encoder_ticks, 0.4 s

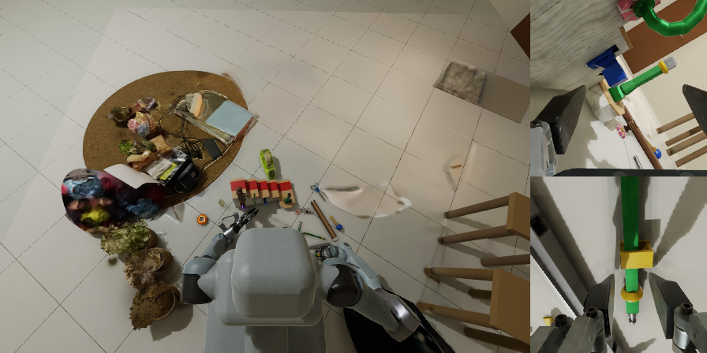R joints -98 42 16 95 152 5 44, 124 -319 18, 1 26 -96, -100 6 0, 30. L joints 59 -73 4 -35 -74 -9 71, 390 62 106, 66 -74 8, -42 -28 86, 79. Camera 27 25 1453, 41 -1 -91, 0 -100 2
936,2525,2232,3132,3777,2104,2551,30,2722,1216,2089,1653,1210,1947,2860,79

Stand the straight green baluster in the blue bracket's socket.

935,2526,2234,3130,3775,2105,2551,26,2722,1216,2089,1653,1210,1947,2860,80
